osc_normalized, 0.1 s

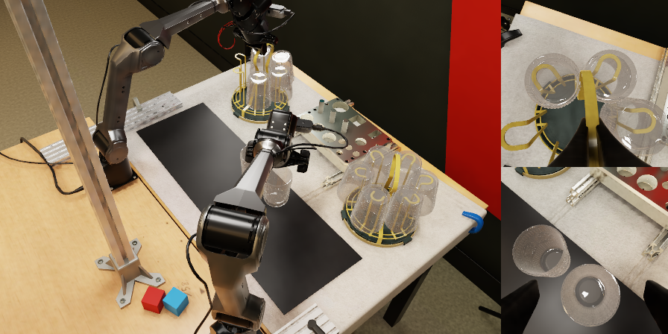R 308 -43 159, 46 39 -80, 63 -77 -1, 99. L 530 304 211, 46 4 -89, 32 -94 12, 4. Camera -220 -611 969, 41 54 -74, 79 -61 0

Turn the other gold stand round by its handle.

[0.001, -0.004, 0.001, 0.001, -0.004, 0.001, -1.00, 0.000, 0.000, 0.000, -0.052, -0.002, 0.104, 1.00]
